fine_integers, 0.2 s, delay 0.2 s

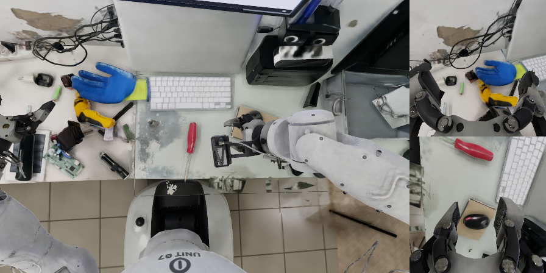R 369 -145 163, 15 39 -91, 96 15 22, 56. L 459 350 225, 94 -25 -24, -25 -97 2, 120. Camera 303 1 757, 10 -12 -99, -2 -99 12
36851,-14526,16262,-18655,-22806,-6051,5613,45890,34976,22510,23293,-2797,18136,12020

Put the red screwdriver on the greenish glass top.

36934,-9798,12712,-15286,-25685,-4445,5576,45890,34976,22510,23293,-2797,18136,12020
